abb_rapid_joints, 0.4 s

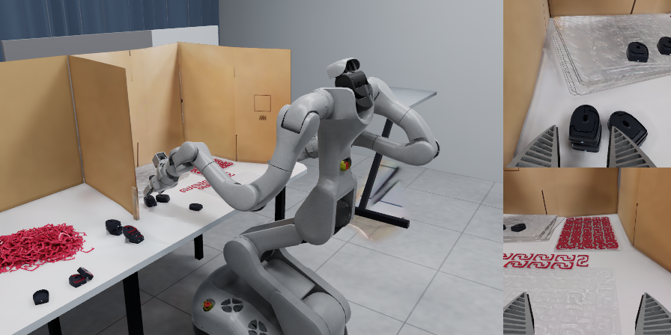R joints -148 1 0 -164 1 -36 1, 125 -225 133, 90 1 -43, 0 -100 -3, 119. L joints 75 24 -3 -112 -11 69 -22, 403 272 67, 74 -21 -64, -27 -96 0, 54. Base. Camera -961 1443 818, 56 -76 -34, -80 -59 0
T_ROB_R: MoveAbsJ [-147.5,0.5,0.4,-163.7,1.4,-36.0,0.5], vmax, fine, tool0;
T_ROB_R: g_MoveTo 118.7;
T_ROB_L: MoveAbsJ [75.3,23.8,-3.1,-112.2,-10.8,69.4,-21.7], vmax, fine, tool0;
T_ROB_L: g_MoveTo 54.4;
Set_base [0.0,0.0,0.0];

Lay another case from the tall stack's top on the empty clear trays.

T_ROB_L: MoveAbsJ [73.0,21.4,-0.8,-105.9,-9.7,65.6,-19.7], vmax, fine, tool0;
T_ROB_L: g_MoveTo 55.0;
Set_base [-0.1,0.0,0.0];
